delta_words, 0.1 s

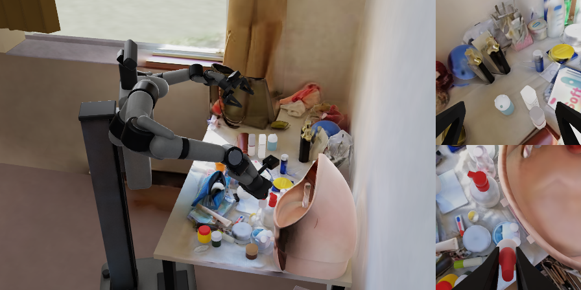R 154 1039 1223, 39 85 36, 68 0 -74, 15. L 124 1015 1845, 78 44 -44, -59 28 -76, 89. Camera 1287, 0 56 83, 100 0 0

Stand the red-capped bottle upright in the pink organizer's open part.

R right 12 up 5 away 2 cw 1 close 15 L right 6 up 4 near 7 tipnear 3 ccw 1 tipleft 1 close 1
